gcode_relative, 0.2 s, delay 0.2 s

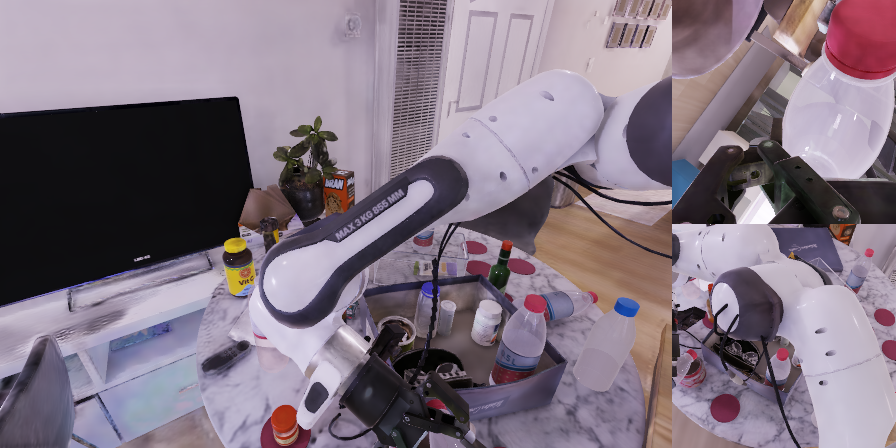R 318 374 166, -92 -14 -35, -24 -52 82, 66. Camera 280 617 600, 63 -63 -46, -71 -70 -2

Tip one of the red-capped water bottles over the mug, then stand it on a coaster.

G91 G1 X0.5 Y0.0 Z-1.2 A0.1 B-0.3 C-0.2 S26.0
